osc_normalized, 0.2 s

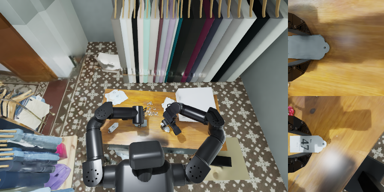R 356 -193 52, -1 0 -100, -50 87 0, 43. L 406 25 13, 5 -6 -100, 100 0 5, 61. Camera 11 6 1285, 46 -1 -89, -2 -100 1

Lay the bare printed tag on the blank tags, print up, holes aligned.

[0.000, 0.000, 0.000, 0.000, 0.000, 0.000, 0.24, 0.003, 0.000, 0.003, 0.001, -0.005, 0.000, -0.39]
